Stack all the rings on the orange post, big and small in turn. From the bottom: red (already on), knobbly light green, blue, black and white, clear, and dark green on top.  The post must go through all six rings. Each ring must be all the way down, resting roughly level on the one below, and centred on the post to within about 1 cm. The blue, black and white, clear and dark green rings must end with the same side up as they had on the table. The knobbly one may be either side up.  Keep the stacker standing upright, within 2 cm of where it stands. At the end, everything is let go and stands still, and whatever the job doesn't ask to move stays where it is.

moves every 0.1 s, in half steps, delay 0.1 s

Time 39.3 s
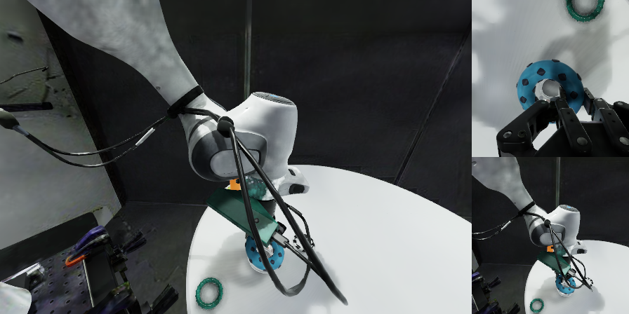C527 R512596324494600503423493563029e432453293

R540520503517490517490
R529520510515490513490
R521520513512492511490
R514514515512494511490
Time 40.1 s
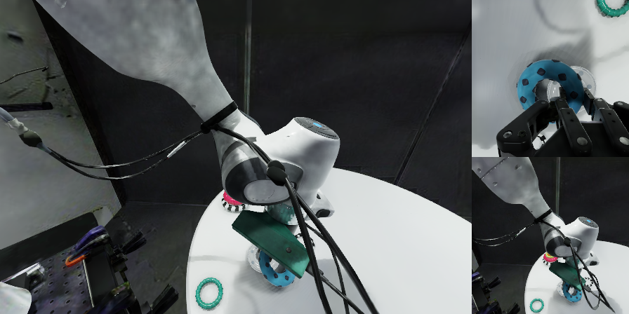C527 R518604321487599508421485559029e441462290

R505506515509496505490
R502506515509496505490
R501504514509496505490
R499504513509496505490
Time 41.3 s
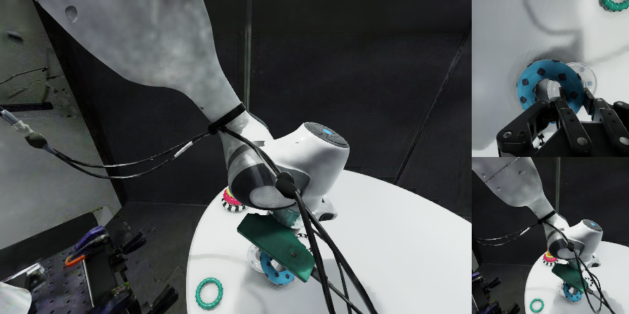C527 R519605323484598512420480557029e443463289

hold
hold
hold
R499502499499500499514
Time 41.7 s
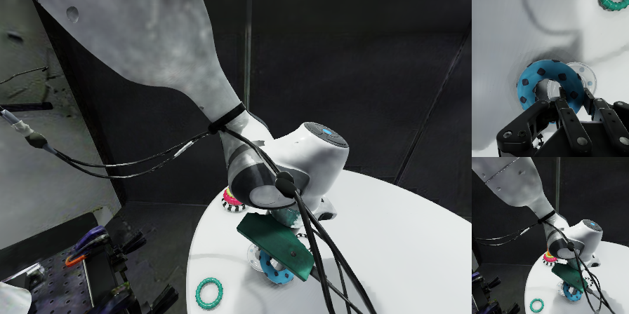C527 R519605323484598512420480557029e443464289

R499502499499500499512
R499496499499500499512
R504486498
R508472497495500493500
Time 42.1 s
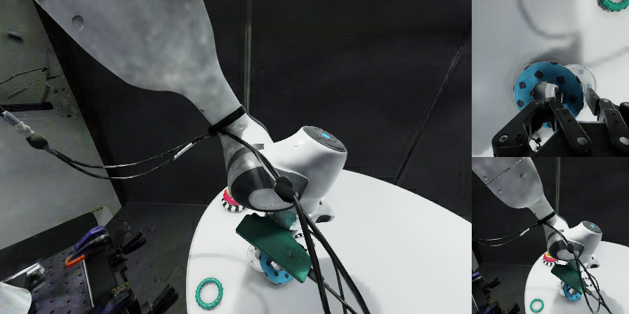C527 R518606323483598512421479557041e444464289

R510464495495500493500
R511452494494500489500
R512442492489500485500
R509438492483502477500
R506440490477502469500
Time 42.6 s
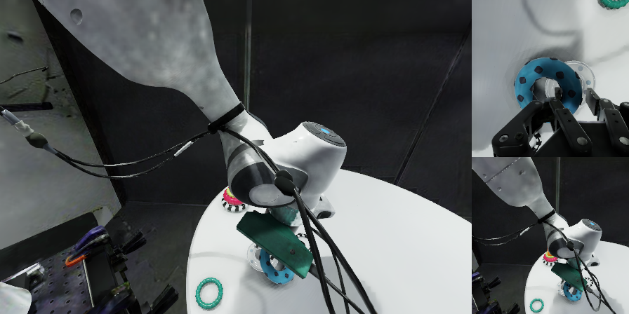C527 R518605324484598512420480557041e443464289

R495450490471502461500
R488458492466502454500
R483462492466502451500
R479462497469502451500
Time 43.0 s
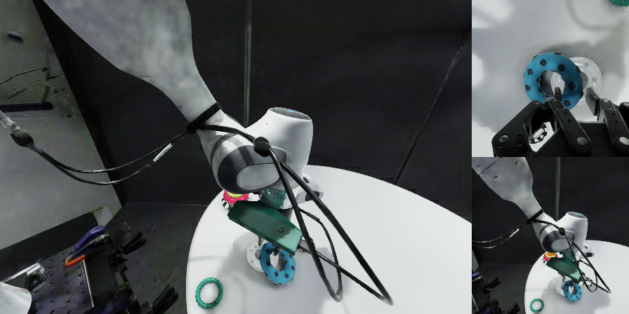C527 R520602324501600497418502557041e438459296

R480462498472504451500
R480460501473504449500
R482460505475502450500
R481462510477502450500
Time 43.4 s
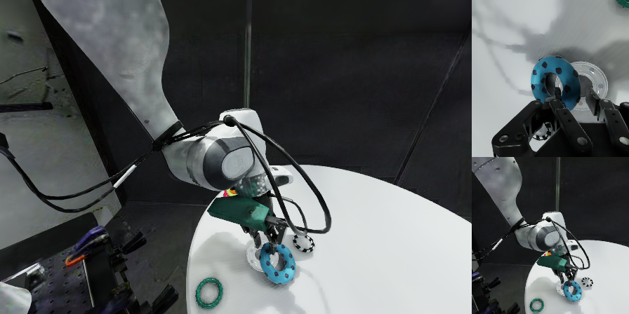C527 R519602324523595478422532553041e431457307

R482466514480502453500
R485472514482502454500
R488482513479500454500
R488486511476500455500
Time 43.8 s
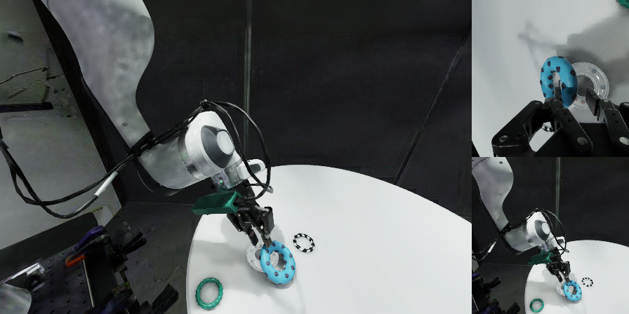C527 R516599325544583466431556546041e421457321

R491488508475502453500
R495488509475502453500
R504492504481500461500
R514498499485500468500
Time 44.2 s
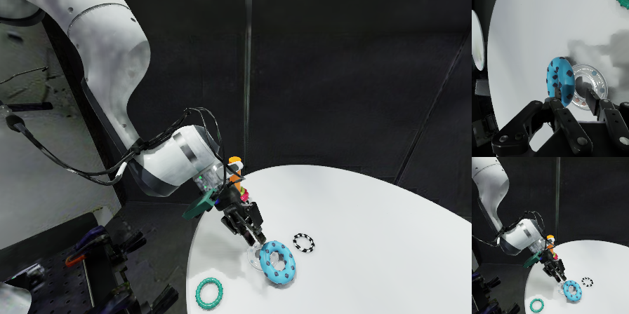C527 R514599326560566454445575537041e414462333

R525504493493500478500
R533506490498500485500
R529500494501498487500
R527498497502498491500
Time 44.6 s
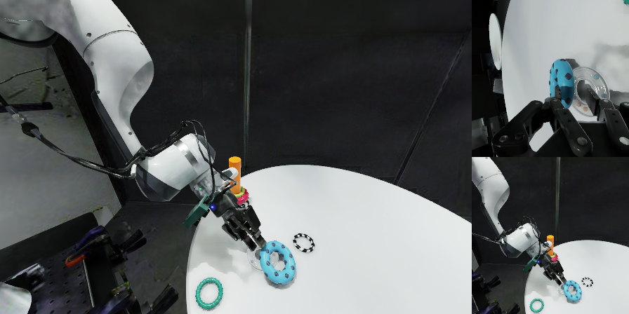C527 R515602324565557450452582532041e412468340

R523500499504498493500
R520500499505498494500
R518502498505498497500
R520504496505498497500
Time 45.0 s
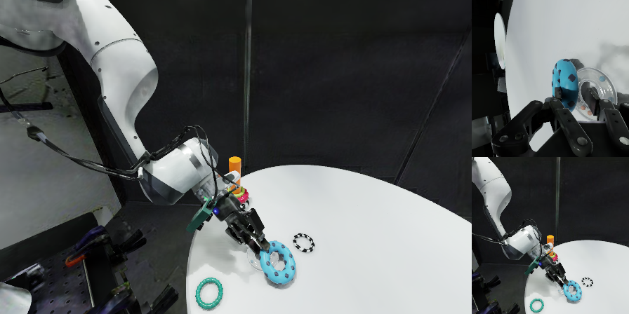C527 R517603323567555449454584530041e413471342

R518502498507500498500
R518502500507498498500
R516502503508498500500
R512502505508498500500
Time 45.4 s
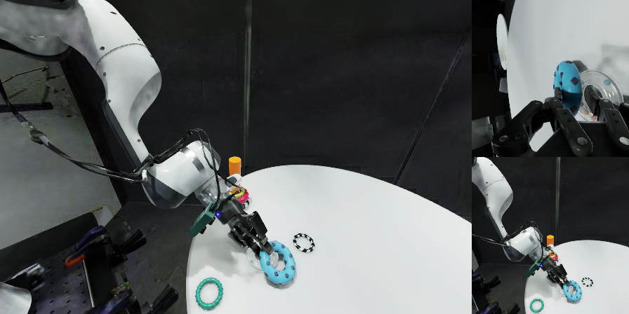C527 R519604321567553448455585529041e414473343

R509500508511498499500
R506498508511498499500
R505498510510498501500
R505496510510498501500
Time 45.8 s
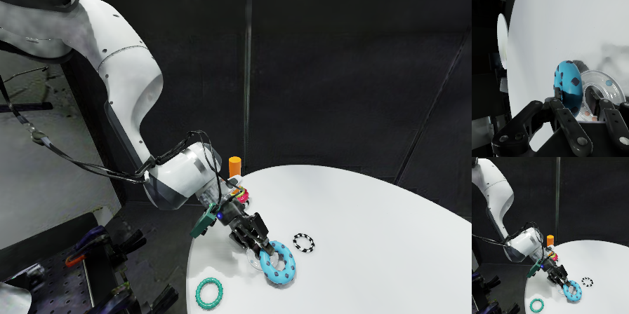C527 R520605321567553449456585529041e414474344

R505496510510498501500
R505496507508500500500
R502494504
R499494501
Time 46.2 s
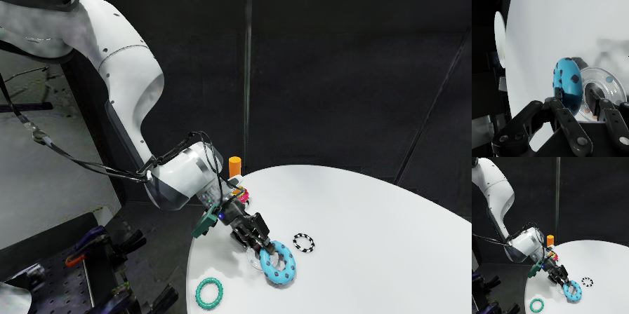C527 R521605322568554451456584531041e415474343

R496494502
R496494502
R494494500
R494496497
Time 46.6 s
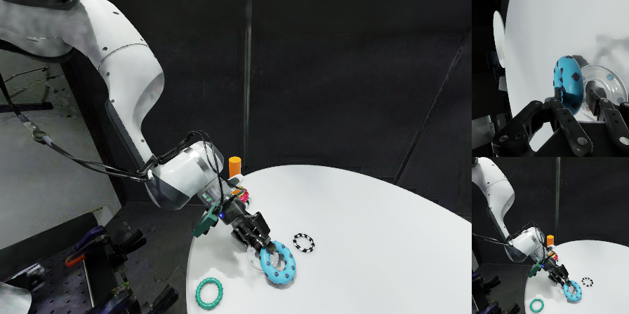C527 R521604322568555451456584533041e415474343

R493498496
R494500495
R494500495
R497500497
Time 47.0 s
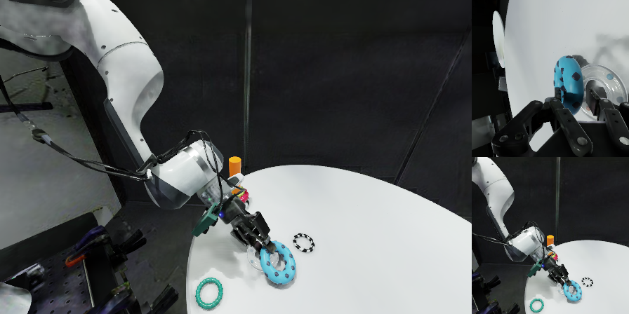C527 R521604322568555451456583533041e415473342

hold
hold
hold
R500500500499498501474
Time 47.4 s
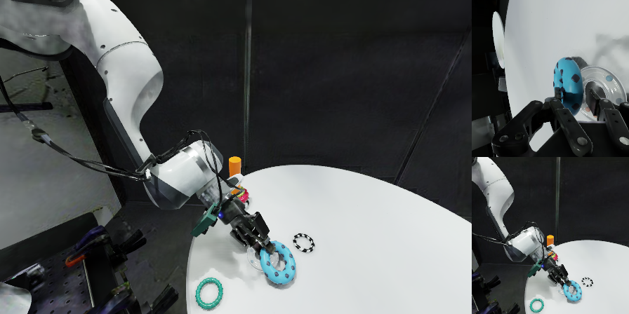C527 R521604322568555451456583533041e415473342

R500500500499498501474
R500500500499500501477
R500500500499500501486
R500500500499500501487
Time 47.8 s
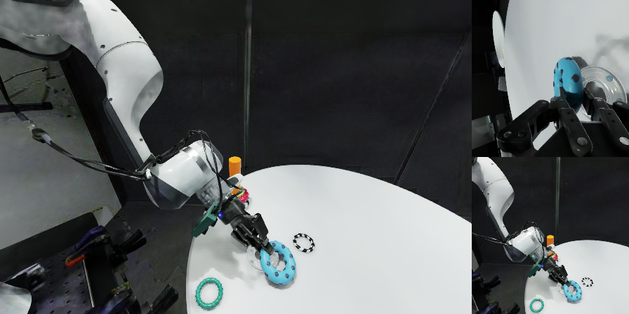C527 R521604322568555451455583533028e415473342

R500500500500500500487
R499476501
R499454501
R487420512498496496490
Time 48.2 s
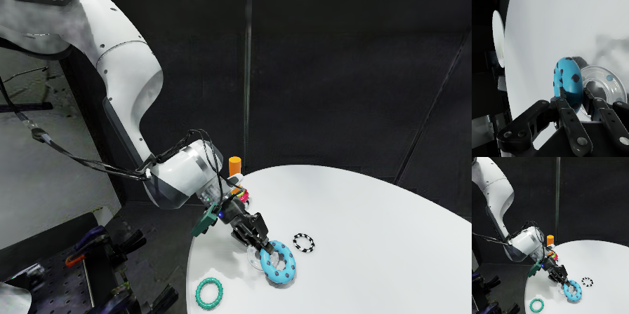C527 R521603322568556452455583532028e414471341

R476390518497494495490
R448376540495486488490
R427374558493480483490
R409378569492476479490
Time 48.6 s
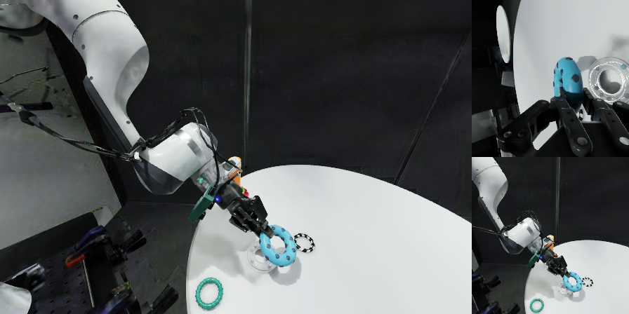C527 R519590326571553454456585530028e409462335

R404382572492474479490
R404384572493474478490
R408384570494474476490
R415392577496474478490
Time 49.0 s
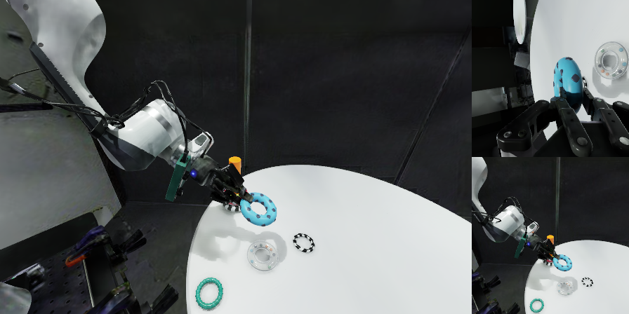C527 R506574339582543463461590518028e397450325

R421400585496472478490
R440422588495474479490
R455440589496476480490
R468454590495478482490
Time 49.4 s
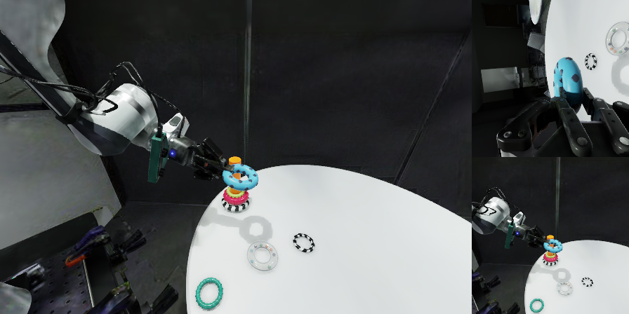C527 R495561352590534474468594511028e392443314

R482468565495484485490
R493478568495486485490
R500482572495488485490
R506486578495488482490
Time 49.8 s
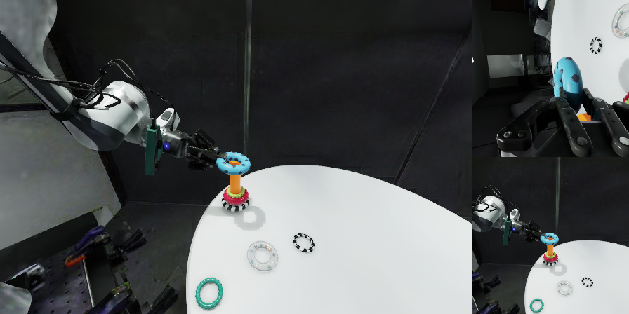C527 R491557362594530481471595507028e390443314

R509490575495488482490
R508494569493490483490
R509496551495492485490
R507496546496494486490
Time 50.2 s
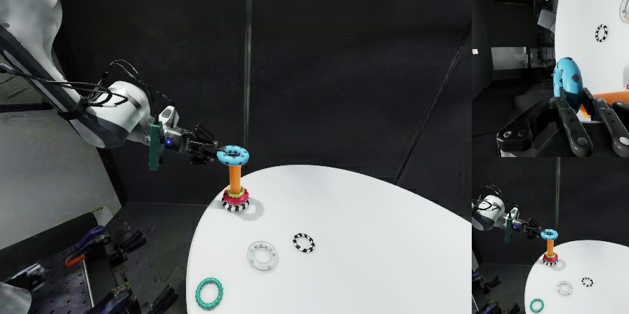C527 R490556369595526486474596505028e389444317

R508496542496494486490
R507496544498494487490
R505496542498494487490
R505498542498494487490
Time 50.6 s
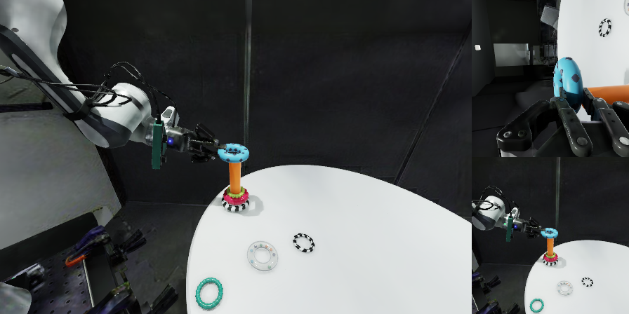C527 R491556373596524487476597503028e388446320

R505498542498494487490
R505498539498494487490
R506498532499496489490
R506498527499496489490
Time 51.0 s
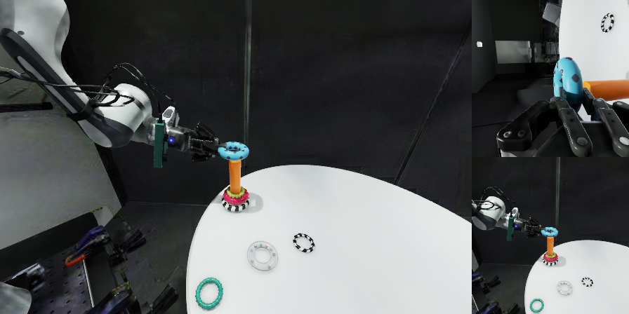C527 R491556376597523489477597502028e387447322

R504498522499498489490
R504498522501498490490
R504498522501498490490
R502500518500498492490
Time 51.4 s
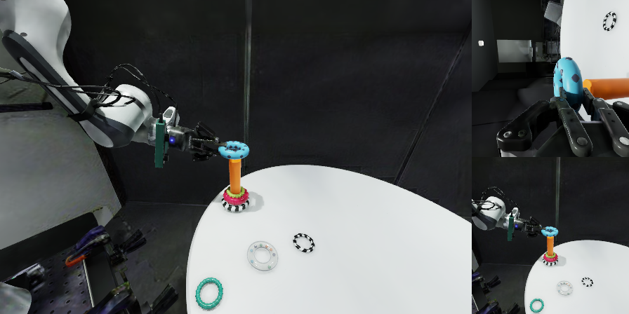C527 R491556377597522489478598501028e387447323

R503502511501498493490
R503502505
R504500498
R503498497
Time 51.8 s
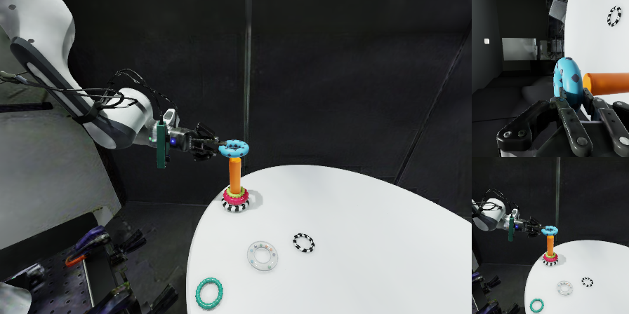C527 R491556379598518490482598501027e385449326

R503496497
hold
hold
R496500499
